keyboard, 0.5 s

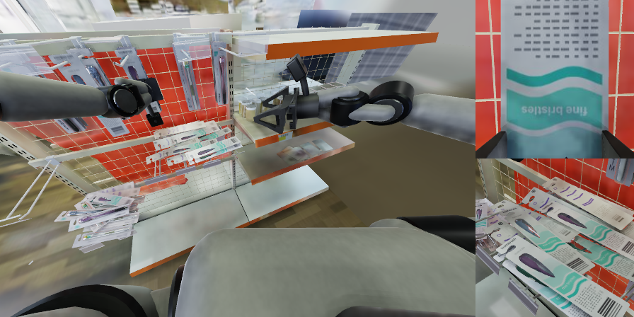R 69 192 369, -89 29 36, 36 -2 93, 89. L -338 195 528, -48 25 84, -87 1 -49, 46. Base. Camera 1222, 0 72 69, 100 0 0

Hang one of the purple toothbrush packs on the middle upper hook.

R> d1 f7 w2 k1 e1 l1 L> f2 w2 x2
